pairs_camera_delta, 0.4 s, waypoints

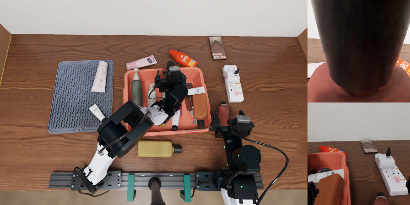R 279 41 631, 5 -89 45, 100 3 -5, 93. L 69 -139 781, -6 -86 51, 100 -5 3, 93. Camera 802, 2 -36 -93

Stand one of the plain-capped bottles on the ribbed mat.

R: position x=+0 y=+0 z=+0 | L: position x=+0 y=+1 z=+0 rotation rx=+0.0 ry=+0.0 rz=+0.1 grip=-61
